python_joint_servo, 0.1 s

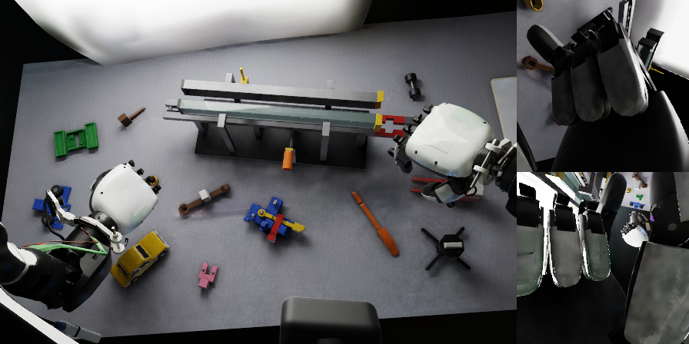R joints -26 -29 41 -63 17 0, 343 -138 168, -45 54 -71, -73 -69 -5, 29, tips 48 100 69, 50 47 74, 23 76 8, 36 74 -7, 49 74 -22. L joints 95 -35 38 -21 -72 99, 296 365 92, 4 9 -100, 84 -55 -2, 20, tips 27 -102 63, 26 -56 65, 13 -81 3, 28 -79 -10, 44 -78 -23. Camera 142 22 852, 28 12 -95, 7 -99 -11
right.servo_j([-0.462, -0.498, 0.720, -1.107, 0.295, -0.002])
right.gripper.move(0.029)
right.move_thumb(0.048, 0.100, 0.069)
right.move_index(0.050, 0.047, 0.074)
right.move_middle(0.023, 0.076, 0.008)
right.move_ring(0.036, 0.074, -0.007)
right.move_little(0.049, 0.074, -0.022)
left.servo_j([1.653, -0.610, 0.671, -0.366, -1.253, 1.726])
left.gripper.move(0.020)
left.move_thumb(0.027, -0.102, 0.063)
left.move_index(0.026, -0.056, 0.065)
left.move_middle(0.013, -0.081, 0.003)
left.move_ring(0.028, -0.079, -0.010)
left.move_little(0.044, -0.078, -0.023)

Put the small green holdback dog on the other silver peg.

right.gripper.move(0.035)
right.move_thumb(0.048, 0.099, 0.069)
left.servo_j([1.736, -0.711, 0.760, -0.290, -1.365, 1.805])
left.gripper.move(0.025)
left.move_index(0.026, -0.057, 0.065)
